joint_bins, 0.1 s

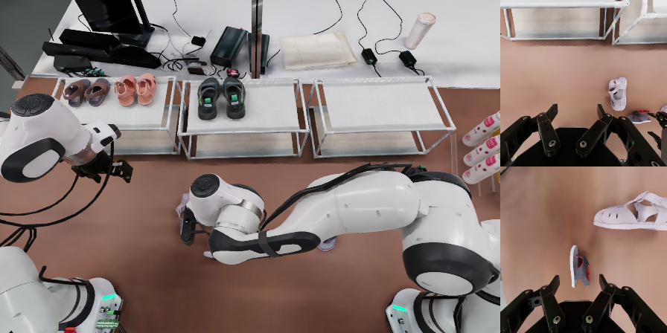R joints 50 37 24 -95 -6 125 -19, 185 109 98, -17 0 -98, 98 7 -17, 85. L joints -49 -40 32 -155 22 117 -35, 334 438 253, 0 0 -100, 4 -100 0, 83. Camera 6 6 1012, 46 2 -89, 3 -100 0

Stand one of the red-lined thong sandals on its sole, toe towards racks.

130 131 126 127 127 133 129 254 128 128 128 128 128 128 128 250
